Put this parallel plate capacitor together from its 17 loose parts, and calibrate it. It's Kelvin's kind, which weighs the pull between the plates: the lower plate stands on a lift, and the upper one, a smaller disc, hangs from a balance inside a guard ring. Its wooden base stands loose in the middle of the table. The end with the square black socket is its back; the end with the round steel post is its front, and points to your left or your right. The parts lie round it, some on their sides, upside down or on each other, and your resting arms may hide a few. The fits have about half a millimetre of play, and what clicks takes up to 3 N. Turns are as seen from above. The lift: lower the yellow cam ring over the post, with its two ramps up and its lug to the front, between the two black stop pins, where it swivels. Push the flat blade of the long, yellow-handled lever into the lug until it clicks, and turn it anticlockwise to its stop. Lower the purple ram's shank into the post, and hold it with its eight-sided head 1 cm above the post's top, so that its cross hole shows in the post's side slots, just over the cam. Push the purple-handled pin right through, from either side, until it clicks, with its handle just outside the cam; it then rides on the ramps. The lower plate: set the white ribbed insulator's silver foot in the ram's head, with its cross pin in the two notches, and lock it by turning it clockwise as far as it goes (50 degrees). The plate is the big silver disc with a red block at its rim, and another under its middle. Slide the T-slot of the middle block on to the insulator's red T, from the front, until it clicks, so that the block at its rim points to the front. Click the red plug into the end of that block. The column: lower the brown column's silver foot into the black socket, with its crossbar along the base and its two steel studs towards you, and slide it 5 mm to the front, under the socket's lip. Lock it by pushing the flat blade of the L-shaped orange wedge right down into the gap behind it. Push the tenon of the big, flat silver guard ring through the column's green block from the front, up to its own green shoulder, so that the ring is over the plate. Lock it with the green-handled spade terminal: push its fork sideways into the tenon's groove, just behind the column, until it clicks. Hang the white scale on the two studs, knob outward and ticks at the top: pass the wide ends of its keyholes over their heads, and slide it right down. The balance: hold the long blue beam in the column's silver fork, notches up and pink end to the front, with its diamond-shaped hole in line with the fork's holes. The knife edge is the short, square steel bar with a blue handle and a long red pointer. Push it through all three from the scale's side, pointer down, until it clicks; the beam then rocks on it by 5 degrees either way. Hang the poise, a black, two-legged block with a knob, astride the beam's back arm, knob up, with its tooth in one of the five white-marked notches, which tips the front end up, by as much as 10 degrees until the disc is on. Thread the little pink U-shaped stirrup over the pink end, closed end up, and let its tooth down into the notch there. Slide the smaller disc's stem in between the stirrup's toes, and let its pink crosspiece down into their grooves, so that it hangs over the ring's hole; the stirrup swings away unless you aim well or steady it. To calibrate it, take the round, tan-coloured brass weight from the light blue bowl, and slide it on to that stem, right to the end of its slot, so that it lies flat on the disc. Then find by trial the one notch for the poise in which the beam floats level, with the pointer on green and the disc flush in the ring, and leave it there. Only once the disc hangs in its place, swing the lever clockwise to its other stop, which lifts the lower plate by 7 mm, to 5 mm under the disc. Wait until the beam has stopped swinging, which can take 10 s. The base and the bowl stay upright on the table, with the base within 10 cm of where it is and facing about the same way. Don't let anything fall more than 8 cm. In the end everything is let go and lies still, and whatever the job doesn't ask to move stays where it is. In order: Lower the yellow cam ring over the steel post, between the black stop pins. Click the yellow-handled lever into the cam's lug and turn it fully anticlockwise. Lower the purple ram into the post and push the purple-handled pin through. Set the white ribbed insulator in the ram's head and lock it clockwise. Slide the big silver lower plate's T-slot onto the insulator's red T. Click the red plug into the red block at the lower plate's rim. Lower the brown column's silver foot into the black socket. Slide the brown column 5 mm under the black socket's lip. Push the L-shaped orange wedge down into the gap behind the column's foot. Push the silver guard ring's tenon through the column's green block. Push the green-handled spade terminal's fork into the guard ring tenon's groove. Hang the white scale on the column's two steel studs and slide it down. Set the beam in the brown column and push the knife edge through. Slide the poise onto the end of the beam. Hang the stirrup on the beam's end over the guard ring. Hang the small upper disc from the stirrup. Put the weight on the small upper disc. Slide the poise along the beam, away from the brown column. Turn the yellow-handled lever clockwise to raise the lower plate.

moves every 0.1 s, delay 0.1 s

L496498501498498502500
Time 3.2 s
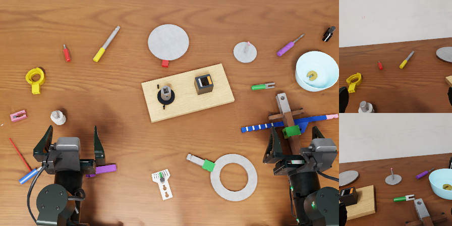C570 R566675308497508600599511502093 L445675309498511599599512500092

L492496503495497504500
L482493508489494506492
L473485512486491508492
L464490521480489508487
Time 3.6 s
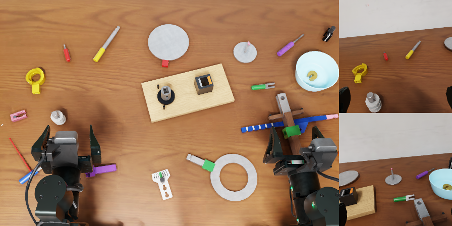C570 R566675308497508600599511502093 L439677311489525596598516507085

L458498528475489507490
L453508534473491503486
L452512538475492499490
L454517542478496494486
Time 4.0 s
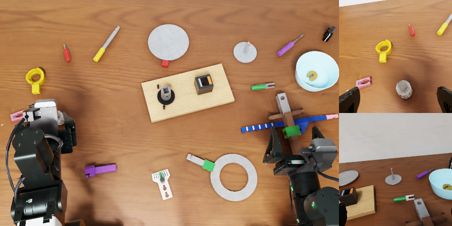C570 R566675308497508600599511502093 L420685323474560575596522516065

L457522545481498491490
L463525547485500488487
L469529548487502485491
L477531542489503485495
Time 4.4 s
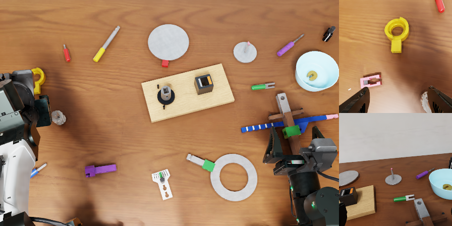C570 R566675308497508600599511502093 L408696335480579558598513516050

L483531536491503485500
L490523526495503489500
L492515520497502492500
L496504513500502495500
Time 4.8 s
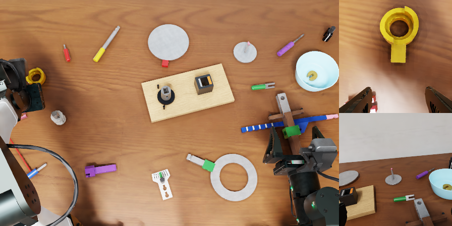C570 R566675308497508600599511502093 L404708342491587548599502515049

L497497510502502498500
L498494507503502499500
L497493507503502499500
L497493507503502500500
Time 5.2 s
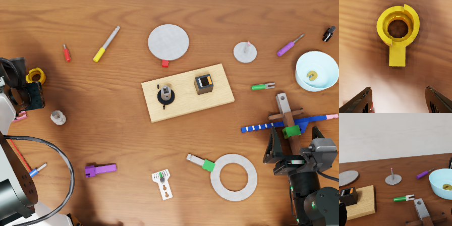C570 R566675308497508600599511502093 L404709343493588547599500515049

L497493507
L498496505
L499497503
L499499502
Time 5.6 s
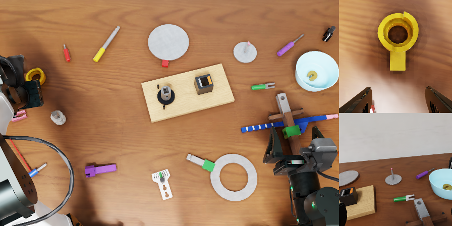C570 R566675308497508600599511502093 L403707344494587549599500513049

hold
hold
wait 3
L500505504
L501510508
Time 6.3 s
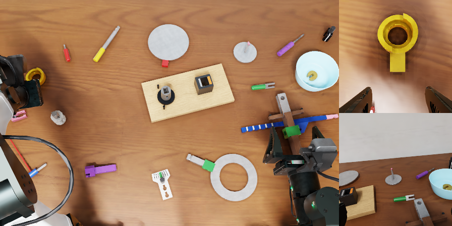C570 R566675308497508600599511502093 L403707345494586550599500513049

L501516511
L501519512
L500518512
L501516512
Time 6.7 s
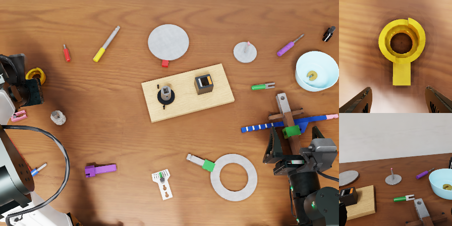C570 R566675308497508600599511502093 L401713349494586550599500513049

L503513511
L504511510
L505509507
L504507505
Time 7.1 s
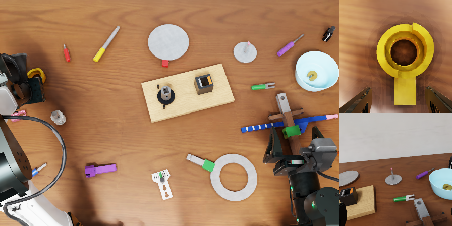C570 R566675308497508600599511502093 L401717352494586550599500512049

L504504503
L504502503
L504501502
L505501502
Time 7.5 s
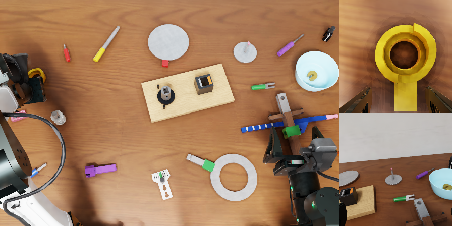C570 R566675308497508600599511502093 L401718352494586550599499513049

L505501502
L505501502
L503501501
hold
hold
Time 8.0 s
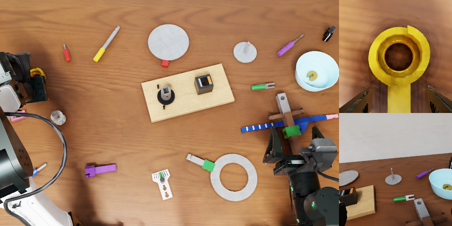C570 R566675308497508600599511502093 L402718352494587550599500514049

hold
hold
hold
L501500500501501500460
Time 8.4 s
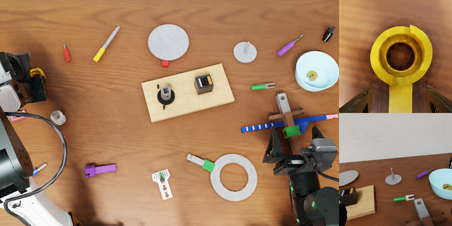C570 R566675308497508600599511502093 L402718352493587550599500514049

L501500500501501500460
L501501499500501499474
L501501498500501499481
L501501498500501499481
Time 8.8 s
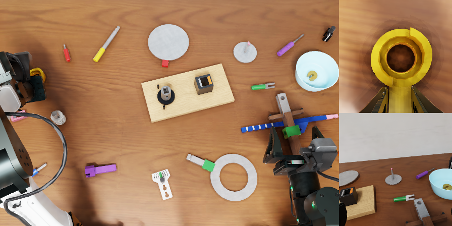C570 R566675308497509600599511502093 L402718353493586550599500514021

L502501498500500499481
L501501498
L501501498
L501501498
L502501498
L501501498
L501501498
L502501498
L502501499
L502501498
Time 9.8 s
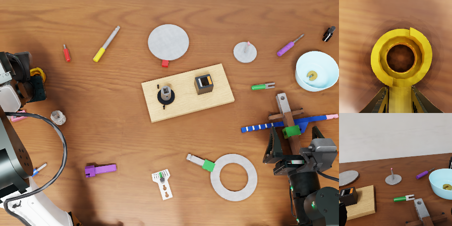C570 R566675308497509600599511502093 L402718353493586551599500514021

L501501498
L501501498
L502501498
L502501499
L501499499
L499497500
L499492500
L500487501
L506481503500504501490
L509476506501507502490
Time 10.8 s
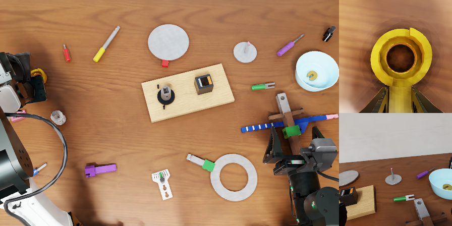C570 R566675308497509600599511502093 L404718351496588548599497513021

L521473509500515504490
L535471514500524505490
L554466518501534506490
L566460519503540506490
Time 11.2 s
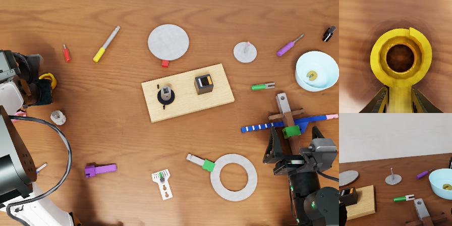C570 R566675308497509600599511502093 L415716348506592539600496495021

L572452519507543507490
L573444520512544506490
L572438520517543505490
L573438518519542503490
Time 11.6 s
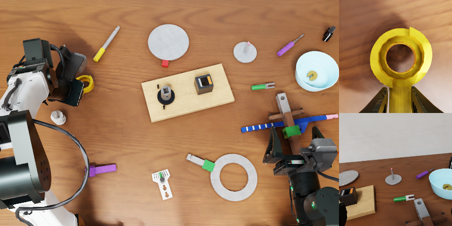C570 R566675308497509600599511502093 L440710346522593530588495452021

L573444513518540501490
L573450509516539499490
L568459507514536498490
L564464506514533497490
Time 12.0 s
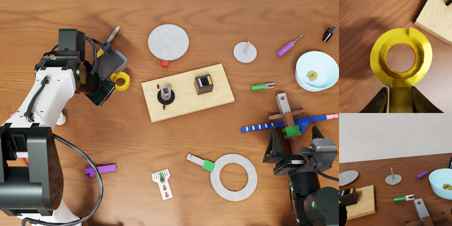C570 R566675308497509600599511502093 L464702344535590524562497422021

L557472505512530496490
L552479503509527495490
L543486504507523495490
L537493504505519496490
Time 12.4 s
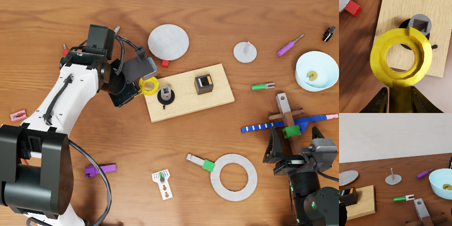C570 R566675308497509600599511502093 L480699341545588516538498407021

L527497505504514497490
L520496508504509498490
L513494512505506498490
L510493514506504498490
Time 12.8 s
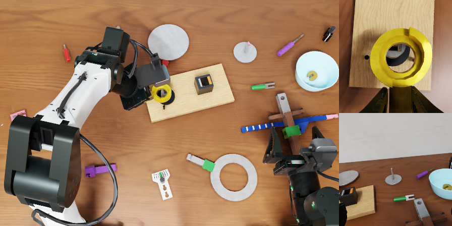C570 R566675308497509600599511502093 L485702339547588510529495404021

L508493514506503498490
L508494513506503499490
L507493512505503499490
L507493511505503499490
